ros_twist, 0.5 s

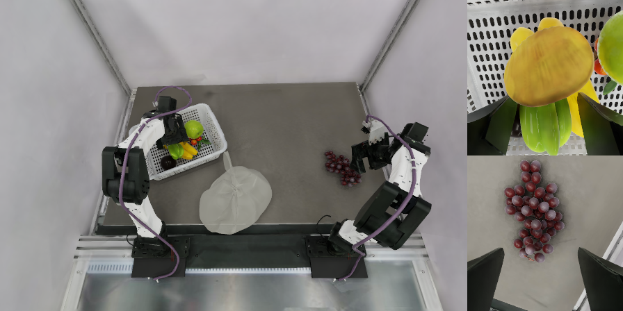R 274 -419 132, 56 24 -79, 39 -92 -1, 86. L 393 288 79, 40 14 -90, 32 -95 -1, 69. Camera -163 18 963, 49 3 -87, 0 -100 -3

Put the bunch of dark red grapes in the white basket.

right_twist: {linear: {x: 0.013, y: 0.002, z: -0.120}, angular: {x: -0.08, y: 0.20, z: -0.07}}
right_gripper: {position: 0.086}
left_twist: {linear: {x: 0.003, y: 0.000, z: 0.001}, angular: {x: 0.00, y: -0.01, z: 0.01}}
left_gripper: {position: 0.069}
